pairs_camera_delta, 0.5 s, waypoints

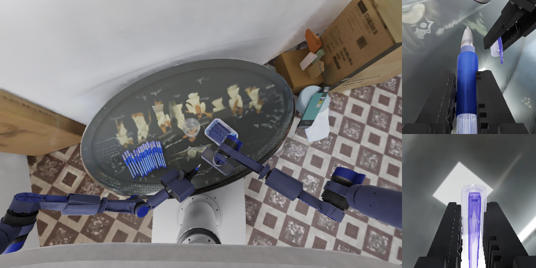R 73 153 901, 0 23 97, 80 59 -14, 9. L -35 187 855, 71 -43 56, 70 40 -59, 9. Base. Head 0 76. Camera 932, 0 -22 -97

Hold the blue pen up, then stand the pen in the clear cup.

R: position x=+0 y=+0 z=+2 rotation rx=-0.1 ry=+0.1 rz=-0.1 grip=+11 | L: position x=+0 y=+2 z=+1 rotation rx=-0.6 ry=-0.1 rz=+0.3 grip=-9 | base forward=+0 left=+0 turn_left=+0.1 | head pan=+0.0 tilt=-0.2
